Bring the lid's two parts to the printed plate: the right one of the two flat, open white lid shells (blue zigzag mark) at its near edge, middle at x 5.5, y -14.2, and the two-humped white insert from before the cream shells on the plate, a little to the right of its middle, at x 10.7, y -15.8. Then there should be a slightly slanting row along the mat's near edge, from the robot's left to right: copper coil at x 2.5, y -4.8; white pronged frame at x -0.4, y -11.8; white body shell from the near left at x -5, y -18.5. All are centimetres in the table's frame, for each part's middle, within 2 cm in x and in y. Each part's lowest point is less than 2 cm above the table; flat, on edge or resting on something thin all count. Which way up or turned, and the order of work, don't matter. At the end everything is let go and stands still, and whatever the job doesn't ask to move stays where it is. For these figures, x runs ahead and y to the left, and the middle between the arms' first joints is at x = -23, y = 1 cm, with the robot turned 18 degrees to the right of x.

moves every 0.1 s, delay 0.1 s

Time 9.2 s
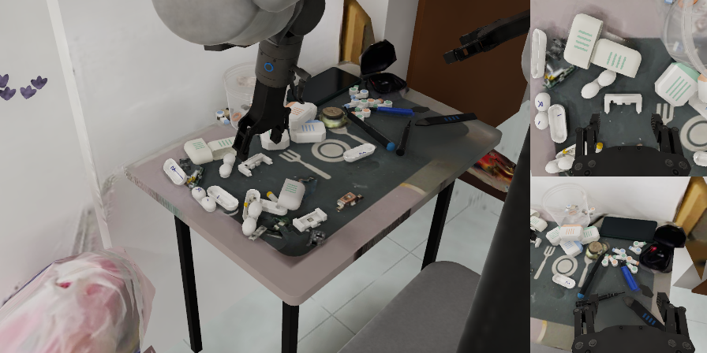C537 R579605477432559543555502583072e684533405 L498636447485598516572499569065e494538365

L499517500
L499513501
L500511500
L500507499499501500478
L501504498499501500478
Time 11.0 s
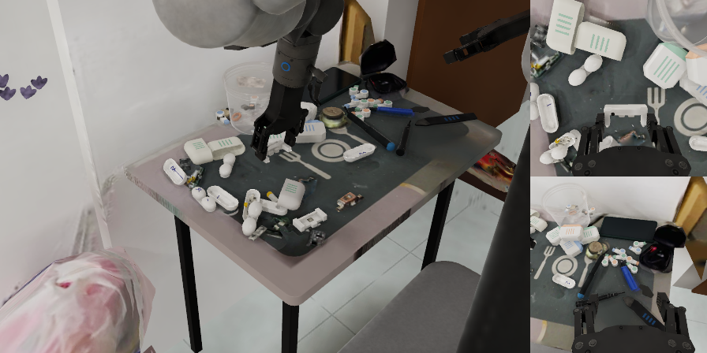C537 R579605477432559543555502583072e684533405 L508634446486598516578501563053e495539365

L569499496500515499490
L567498497500515500490e517517508
L569499497500515499490e519518510
L564503497500513498490
L555506497501512499490
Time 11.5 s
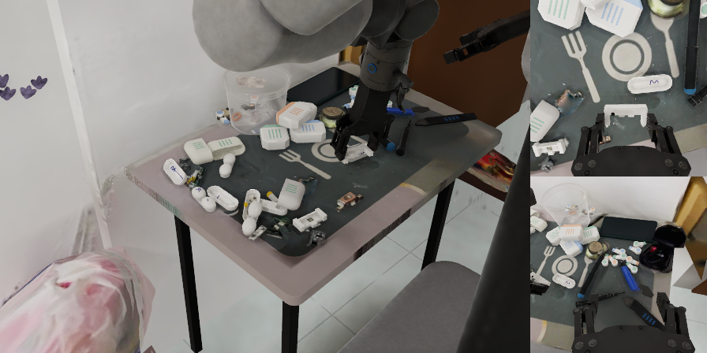C537 R579605477432559543555502583072e684533405 L540634444491598518591501542053e502545369

L532514498501507500490
L514521499
L500519500
L500512500
L500505502500500500514
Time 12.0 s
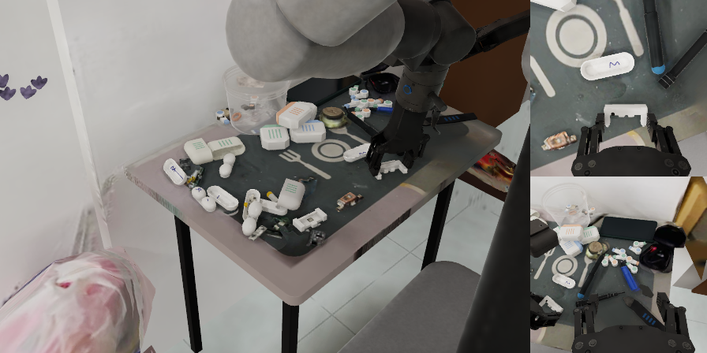C537 R579605477432559543555502583072e684533405 L551642443493598520594500534053e507549372

L500502502500500500512
L500501501500500500509
hold
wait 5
L500492500
L500485499
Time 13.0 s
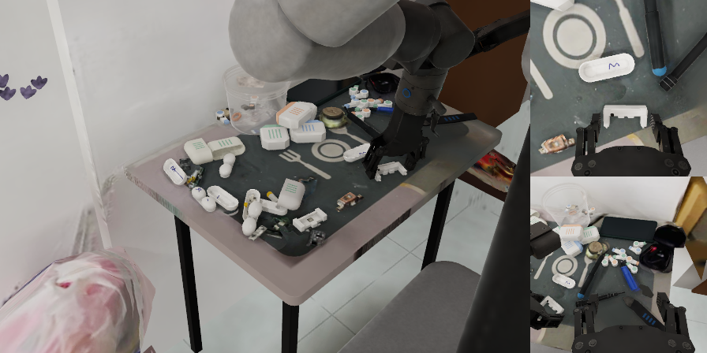C537 R579605477432559543555502583072e684533405 L551642443493598519594500534063e507549372

L494477499500502499500
L487473499500503500500
L465480501501506501494
L449490501501510500494
L433497500500511501489
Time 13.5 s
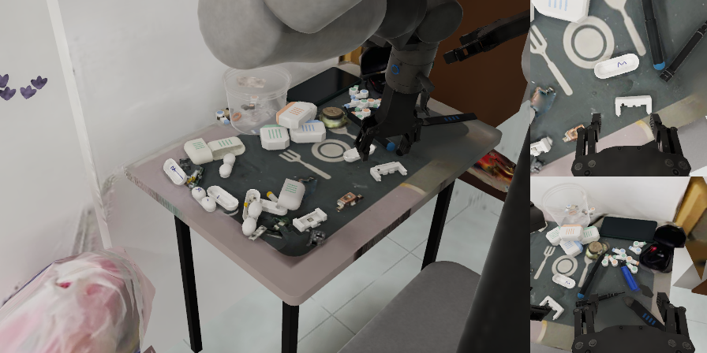C537 R579605477432559543555502583072e684533405 L544633442496598520597499526061e501544369

L431498501500512501492
L429499500500512502489
L429499499500512502492
L430500499500512502489
L430500499499512502492e488478496
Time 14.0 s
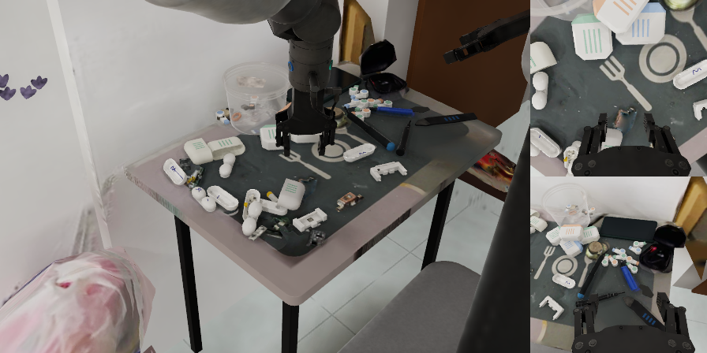C537 R579605477432559543555502583072e684533405 L513633443501598521600499502045e489530363

L435499499499511501490e491481500
L441499498500509501494
L456499499500506501495
L470499499500503501500
L487499501
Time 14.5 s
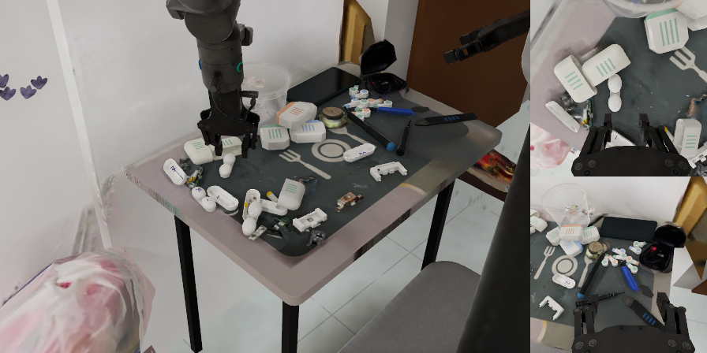C537 R579605477432559543555502583072e684533405 L487633442504598520599499484034e485521364

L495499501
hold
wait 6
L500506502
L500512503
L502520503
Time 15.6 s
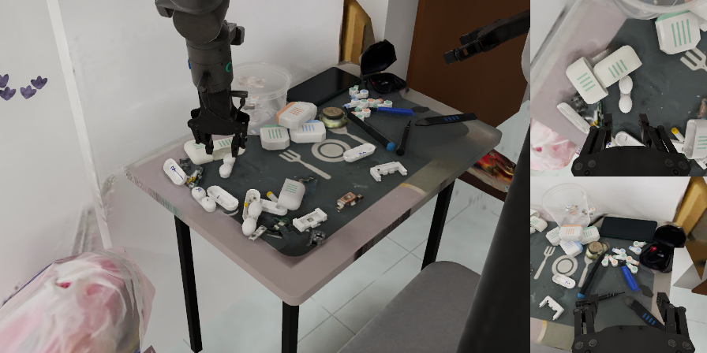C537 R579605477432559543555502583072e684533405 L484634443504598521599500484034e485521365

L502525502
L502520501
L502514500
L501507500499500500476
L502504499499500500476
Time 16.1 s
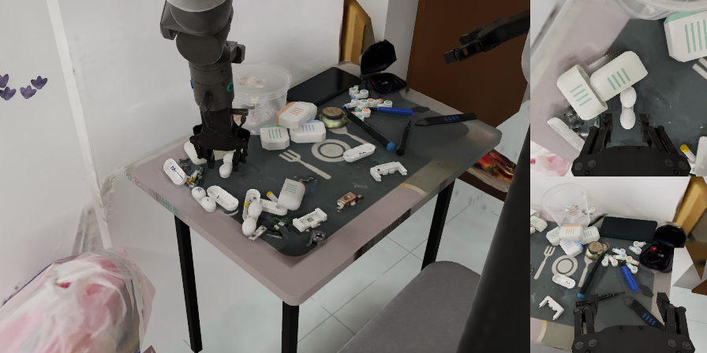C537 R579605477432559543555502583072e684533405 L484642445504598521599500484029e488525369

L502502499500500500485
L501502498500500500492
L501502498500500500492
L501502498499500500492
L501501498
L501501498
L501501498
L501501498
L501501498
L501494497
L501487496
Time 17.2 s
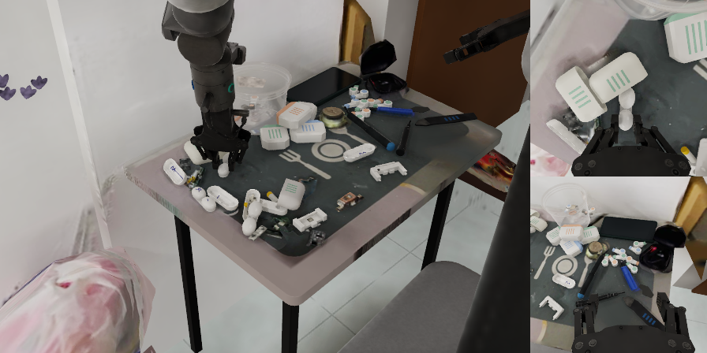C537 R579605477432559543555502583072e684533405 L485642444503598520599500483018e488526370

L507478500501498500490
L514473505501497500490
L537480515501494499490
L552488524501491500490
L568494527501491499490
